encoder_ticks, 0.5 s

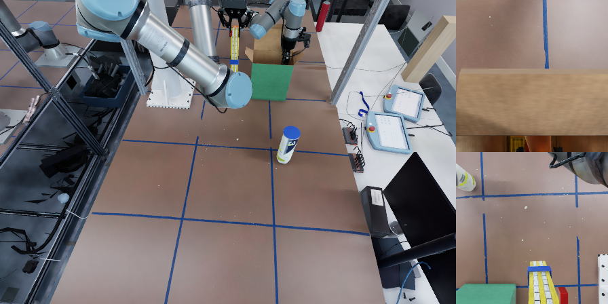R joints 53 -26 129 -163 124 137, 384 -184 491, 0 0 -100, -100 2 0, 33. L joints -48 -158 -62 -85 -123 -51, 650 27 208, -1 -1 -100, -4 -100 1, 34. Camera 421 -1128 995, -4 57 -82, 100 7 0
2657,1750,3512,196,3455,3606,33,1503,249,1339,1085,651,1465,34

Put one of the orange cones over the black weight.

2657,1750,3512,196,3455,3606,0,1468,224,1277,1192,631,1501,34
